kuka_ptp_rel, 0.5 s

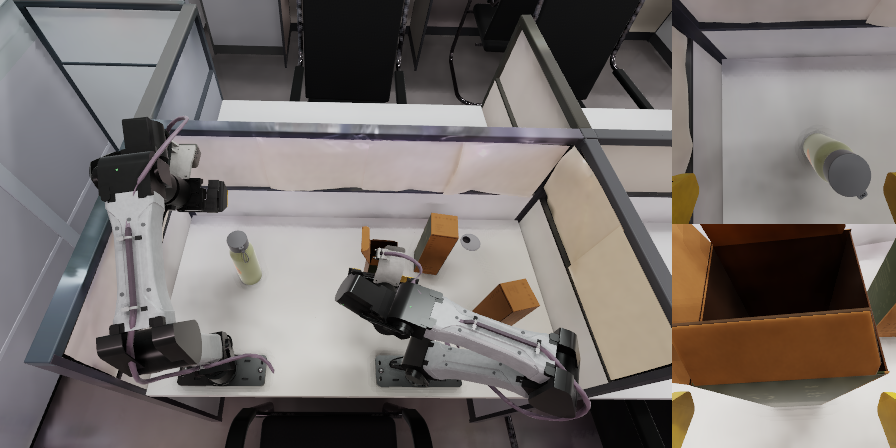R joints 65 46 40 -61 45 65, 174 -132 171, 76 -5 -65, -12 -99 -7, 94. L joints 12 77 98 -83 8 10, 278 267 317, 48 -3 -88, -1 -100 3, 94. Camera -172 -13 931, 54 -2 -84, 0 -100 3

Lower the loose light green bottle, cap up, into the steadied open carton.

R: PTP_REL {A1 -6.84, A2 0.70, A3 -4.58, A4 13.05, A5 -1.58, A6 -11.57}
R: GRIP(89.2)
